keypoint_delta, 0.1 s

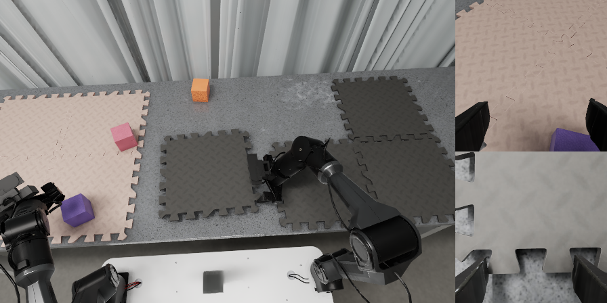R 80 763 339, -43 90 -5, -11 0 99, 72. L -502 643 258, -51 63 59, 75 0 66, 87. Camera 795, -2 85 52, 100 2 0

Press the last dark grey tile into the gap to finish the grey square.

R501497500499501512502499491 L500500500503500503496500497
